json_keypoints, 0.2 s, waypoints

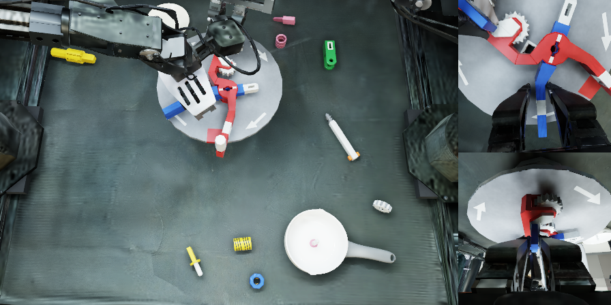R 152 -1 155, -59 16 -79, -26 -96 0, 8. L 68 44 124, 13 -22 -97, -85 -52 0, 21. Camera -263 -23 776, 33 1 -95, 2 -100 0
{"right": {"points": [222.8, -20.9, 249.7, 155.3, 11.9, 155.0, 148.0, -14.8, 155.0]}, "left": {"points": [52.3, 69.8, 239.9, 50.8, 33.3, 123.8, 85.5, 54.6, 123.8]}}

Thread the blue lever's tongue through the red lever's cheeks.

{"right": {"points": [223.9, -20.8, 249.1, 154.8, 7.6, 154.7, 149.6, -11.7, 154.8]}, "left": {"points": [38.8, 87.3, 287.4, 40.5, 44.0, 173.7, 75.5, 63.5, 173.9]}}
